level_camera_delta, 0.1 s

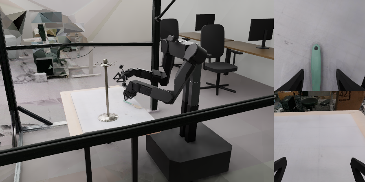R -186 662 2110, -87 36 -34, -35 4 94, 99. L -76 769 1916, -30 89 34, 73 -2 68, 50. Camera 802, 0 34 94, 100 0 0

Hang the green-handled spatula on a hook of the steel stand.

R500500500500500500499 L499509493496502499501
